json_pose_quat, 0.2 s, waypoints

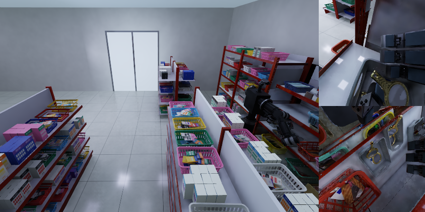R 282 -238 206, 33 -6 -94, -91 -28 -30, 114, tips -111 -41 144, -162 -174 129, -135 -194 129, -108 -213 121. L 462 283 77, -44 29 -85, 28 94 18, 19, tips -111 70 127, -101 102 120, -69 110 119, -47 129 115. Camera -1216 -2143 1437, -9 90 -43, 100 10 0
{"right": {"position": [0.282, -0.238, 0.206], "rotation": [0.078, -0.787, 0.593, -0.150], "gripper": 0.114, "thumb": [-0.111, -0.041, 0.144], "index": [-0.162, -0.174, 0.129], "middle": [-0.135, -0.194, 0.129], "ring": [-0.108, -0.213, 0.121]}, "left": {"position": [0.462, 0.283, 0.077], "rotation": [0.245, -0.113, -0.955, -0.125], "gripper": 0.019, "thumb": [-0.111, 0.070, 0.127], "index": [-0.101, 0.102, 0.120], "middle": [-0.069, 0.110, 0.119], "ring": [-0.047, 0.129, 0.115]}}

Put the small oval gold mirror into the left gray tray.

{"right": {"position": [0.282, -0.238, 0.207], "thumb": [-0.111, -0.042, 0.144], "index": [-0.162, -0.174, 0.128], "middle": [-0.135, -0.193, 0.129], "ring": [-0.108, -0.212, 0.122]}, "left": {"position": [0.470, 0.282, 0.065], "rotation": [0.244, -0.118, -0.953, -0.132], "gripper": 0.018, "thumb": [-0.110, 0.070, 0.127], "index": [-0.102, 0.103, 0.119]}}
